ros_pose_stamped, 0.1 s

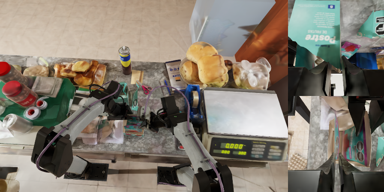R 209 -34 126, -4 86 -51, 100 0 -7, 6. L 262 27 106, -1 -35 -94, 100 -3 0, 19. Camera 7 -45 894, 43 1 -90, 5 -100 1
right_pose: {position: {x: 0.2086, y: -0.0336, z: 0.1256}, orientation: {x: -0.624, y: -0.603, z: -0.331, w: 0.372}}
right_gripper: {position: 0.0063}
left_pose: {position: {x: 0.2616, y: 0.0270, z: 0.1064}, orientation: {x: 0.707, y: 0.685, z: -0.125, w: 0.123}}
left_gripper: {position: 0.0187}

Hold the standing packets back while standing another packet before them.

right_pose: {position: {x: 0.2168, y: -0.0331, z: 0.1145}, orientation: {x: -0.634, y: -0.599, z: -0.333, w: 0.359}}
right_gripper: {position: 0.0000}
left_pose: {position: {x: 0.2618, y: 0.0269, z: 0.1064}, orientation: {x: 0.707, y: 0.685, z: -0.125, w: 0.123}}
left_gripper: {position: 0.0175}
